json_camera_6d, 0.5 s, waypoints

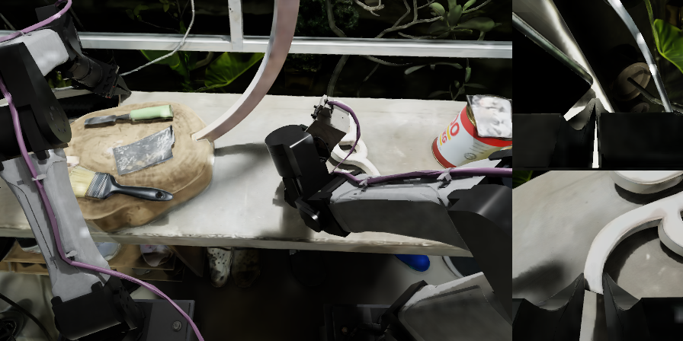R 89 -42 629, 15 -56 82, 92 38 9, 17. L -348 -211 777, 4 0 100, 37 -93 -1, 0. Camera 586, -1 -49 -87
{"right": {"position": [0.089, -0.042, 0.629], "rotation": [0.357, -0.739, -0.572, 0.922, 0.378, 0.086], "gripper": 0.017}, "left": {"position": [-0.348, -0.211, 0.777], "rotation": [-0.927, -0.374, 0.039, 0.374, -0.927, -0.011], "gripper": 0.000}}

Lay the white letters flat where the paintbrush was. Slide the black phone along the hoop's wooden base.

{"right": {"position": [0.101, -0.022, 0.644], "rotation": [0.264, -0.756, -0.598, 0.944, 0.329, 0.001], "gripper": 0.000}, "left": {"position": [-0.350, -0.217, 0.778], "rotation": [-0.931, -0.363, 0.027, 0.363, -0.932, -0.011], "gripper": 0.000}}
